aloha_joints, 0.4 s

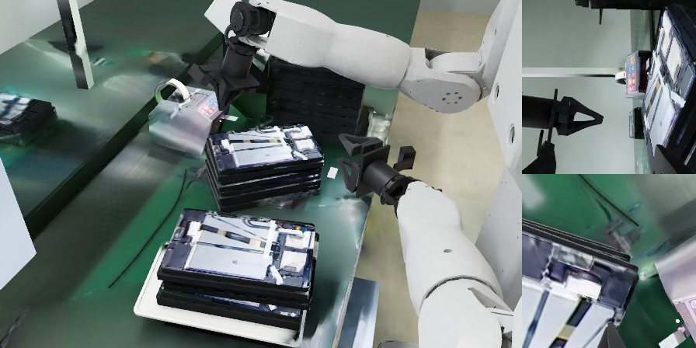R joints -16 -15 6 92 72 -48 88, 626 -262 212, 30 5 -95, 73 -66 19, 0. L joints 31 29 -98 -101 -46 38 -25, 352 -176 193, 68 -73 -1, -1 0 -100, 58. Camera 360 687 788, 15 -77 -62, -98 -19 1
[0.539, 0.507, -1.707, -1.764, -0.803, 0.665, -0.430, 0.64, -0.273, -0.260, 0.104, 1.614, 1.260, -0.831, 1.542, 0.00]

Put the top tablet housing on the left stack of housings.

[0.451, 0.431, -1.635, -1.649, -0.871, 0.631, -0.437, 0.65, -0.409, -0.185, 0.130, 1.346, 1.340, -0.799, 1.584, 0.00]
